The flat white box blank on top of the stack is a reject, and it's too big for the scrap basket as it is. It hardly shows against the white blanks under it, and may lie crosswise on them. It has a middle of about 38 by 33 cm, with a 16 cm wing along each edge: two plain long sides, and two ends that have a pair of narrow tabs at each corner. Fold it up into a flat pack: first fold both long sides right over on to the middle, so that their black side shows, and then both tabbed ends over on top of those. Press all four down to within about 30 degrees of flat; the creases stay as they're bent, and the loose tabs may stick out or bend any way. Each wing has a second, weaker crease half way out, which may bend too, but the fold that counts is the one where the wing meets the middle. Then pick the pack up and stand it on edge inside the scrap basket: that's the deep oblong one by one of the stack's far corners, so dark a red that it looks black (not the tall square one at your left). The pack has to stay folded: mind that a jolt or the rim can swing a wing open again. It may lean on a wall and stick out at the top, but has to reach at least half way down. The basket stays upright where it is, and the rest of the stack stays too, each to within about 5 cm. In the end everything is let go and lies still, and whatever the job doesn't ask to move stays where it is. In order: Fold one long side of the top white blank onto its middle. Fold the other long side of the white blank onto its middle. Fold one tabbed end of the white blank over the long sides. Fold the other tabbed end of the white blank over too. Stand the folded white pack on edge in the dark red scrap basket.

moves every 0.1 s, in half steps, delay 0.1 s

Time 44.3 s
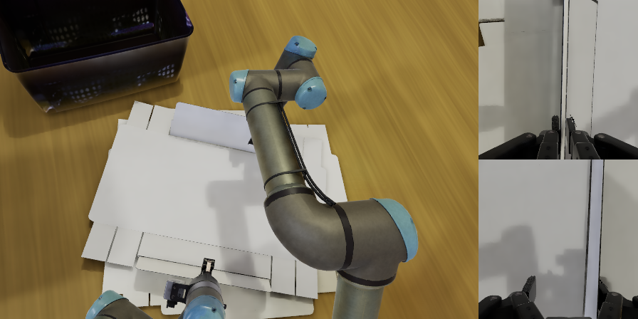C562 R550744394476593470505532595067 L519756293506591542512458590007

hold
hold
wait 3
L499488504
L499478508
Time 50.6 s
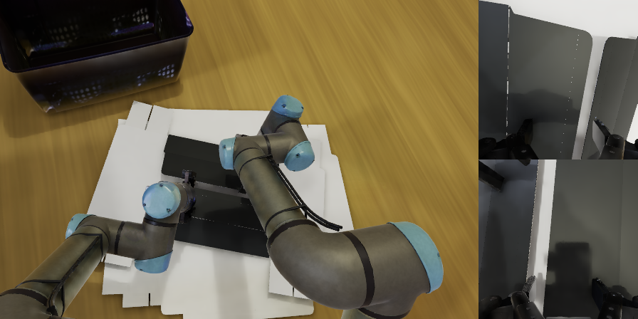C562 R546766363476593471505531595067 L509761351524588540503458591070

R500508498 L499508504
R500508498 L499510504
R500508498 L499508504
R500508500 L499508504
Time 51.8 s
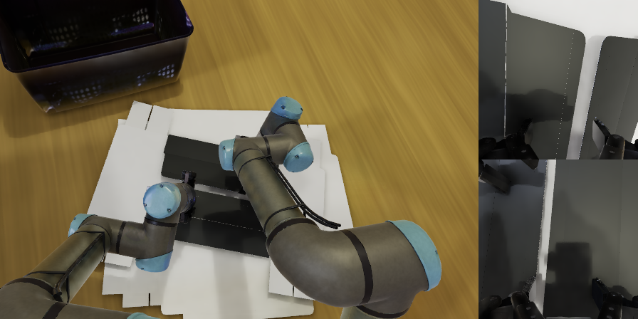C562 R546767363476593470505532595067 L509764352525588540503458591070

L498506498
L498508498
L500508500
L500506500
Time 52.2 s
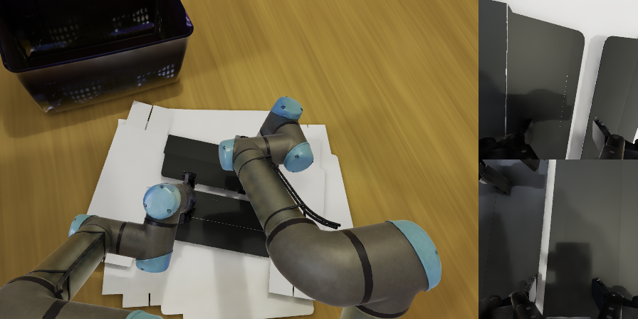C562 R546768363476593470505532595067 L509765352525588540503458591070

hold
hold
hold
R507464497 L494466501
R513430496 L488430502
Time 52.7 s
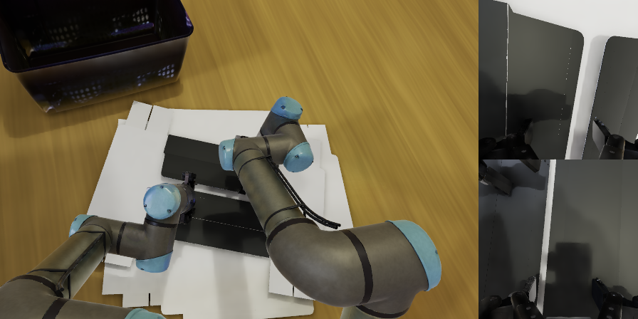C562 R546767363476592470506532595067 L509765352524588540503458591070

R521428497504494501500 L481432505496494499500
R525458498508488503500 L479462505492488497500
R527480494510482504500 L477486506489484494500
R527482494510482504500 L477484506489484494500
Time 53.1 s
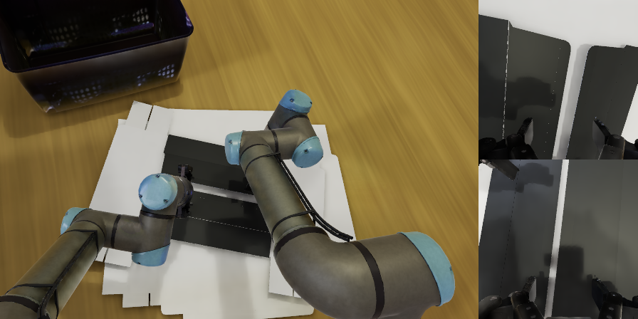C562 R550757362477593472499529596067 L505756352524590538497462592070

R527484494510482504500 L477488506489484494500
R529488495511482504500 L475490506489482496500
R530488493511482504500 L473494506489482494500
R532488493511482504500 L472492507489482494500
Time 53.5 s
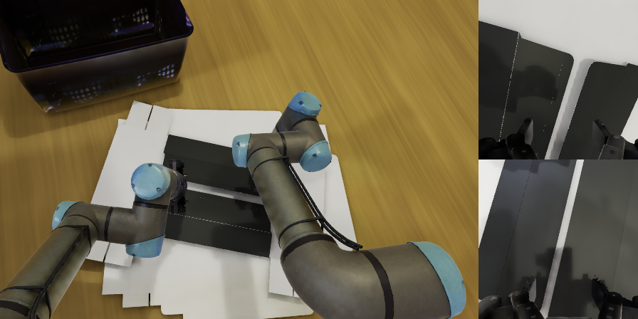C562 R555755361477594475488522597067 L501754354523592533485469594070

R519490495508488503500 L481494505492488497500
R521494495508488503500 L483496505494490497500
R523496494508488503500 L479500505492488497500
R534496494510484504500 L473500506491484494500
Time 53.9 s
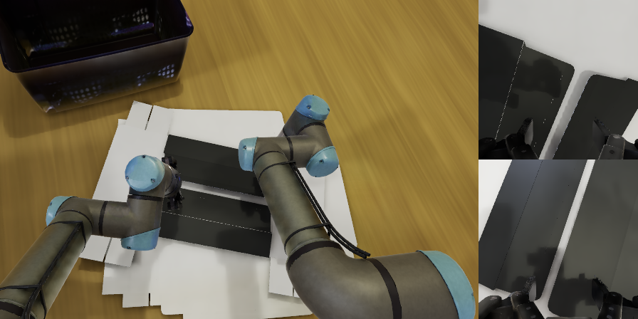C562 R560754360477595478479517596067 L497754354522593531477475594070

R532494493510482504500 L473498506489482494500
R525494494508486503500 L479500505492488497500
R523496494508486503500 L479498507492488497500
R527496494510486504500 L477500506490486496500
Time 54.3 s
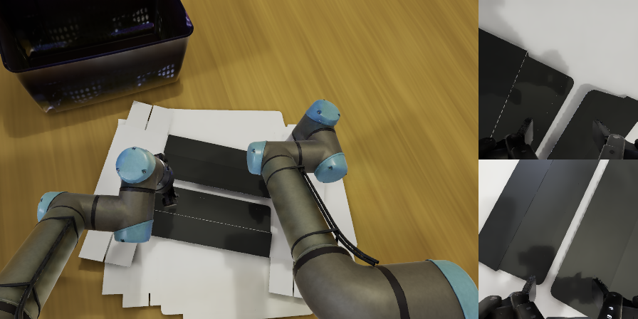C562 R565754359477595480470512595067 L493754356522594527468480593070

R532496493511482504500 L473502506489482494500
R532494493510484504500 L473502506489484494500
R523496494508488503500 L479502505492488497500
R525494494508488503500 L479500507490488496500
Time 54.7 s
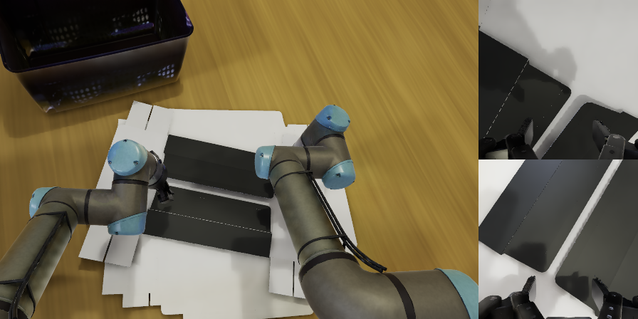C562 R570754358476596484460506592067 L488754357523595524458488590070

R527496494510484504500 L479502505490486496500
R532494493510482504500 L473502506489484494500
R532496493510482504500 L473502506489482494500
R523494494508488503500 L479502505493486495500
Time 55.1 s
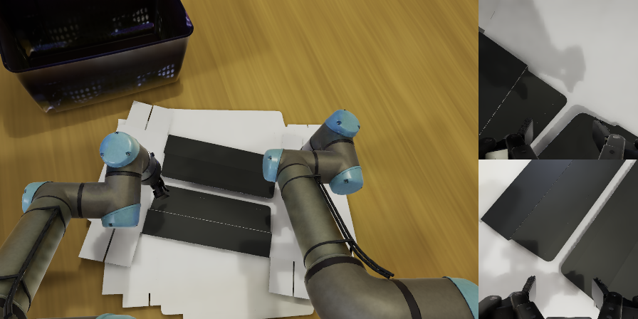C562 R575753357476596486452501588067 L484754358523595520451493587070

R523496494508488503500 L479502505492488497495
R525494494510486504500 L477502504490488496495
R532496493510482504500 L473502506489484496495
R532494493510482504500 L473502506489482494500
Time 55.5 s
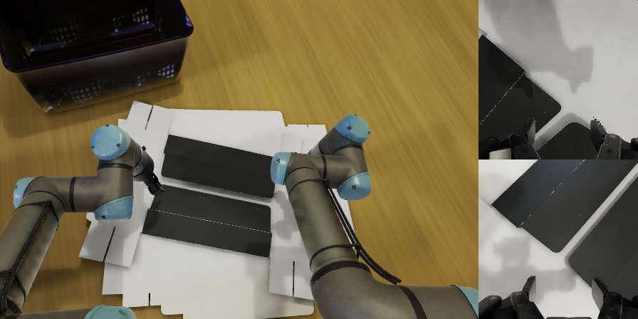C562 R579753355474596489445495583067 L480755359524596517443499582065

R523496494508486503500 L479502505493486495500
R523494494510488504500 L479500505491488494500
R525496494510486504500 L479502505490486496500
R532494493510484504500 L472502507489484496500
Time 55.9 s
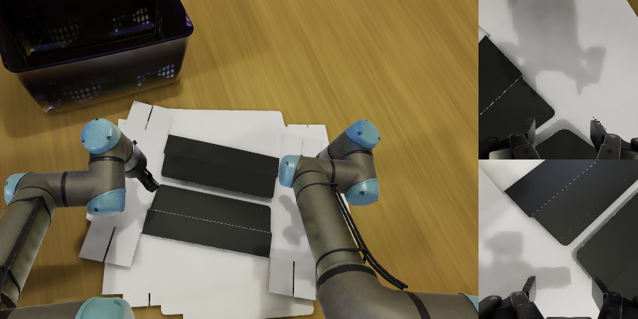C562 R585753354473596492437488577067 L475755360526596513435507576065

R532496493510482504500 L473502506489484496500
R523496494508486503500 L479500505490488496500
R523496494508486503500 L479500505493486495500
R525494494508486503500 L479502507491486494500
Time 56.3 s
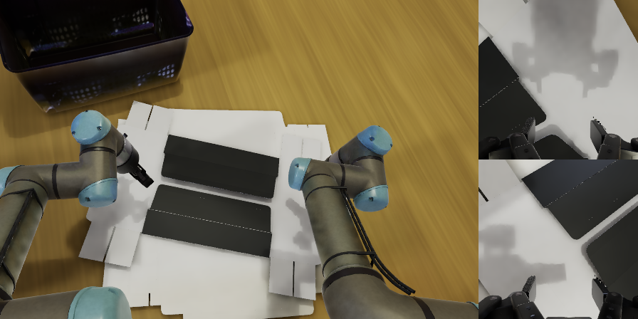C562 R590752353471596494430484570067 L471755361527596510429513569065

R532494493511484504500 L473502506489484494500
R532494493511484504500 L475502506489484496500
R523496494508486503500 L479502505492486497500
R523496494508486503495 L479502505492486497500
